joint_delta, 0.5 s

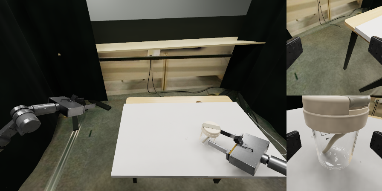R joints 92 -51 -86 -107 86 45 -45, 460 -346 68, 75 60 -26, 63 -78 1, 94. L joints -115 -57 124 -113 -30 50 -14, 684 336 120, 75 -47 -46, -53 -85 -1, 94. Torso joints 29. Base. Camera 52 0 624, 81 0 -59, -1 -100 -2

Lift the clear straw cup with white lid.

R555463465530454509513500 B500500501
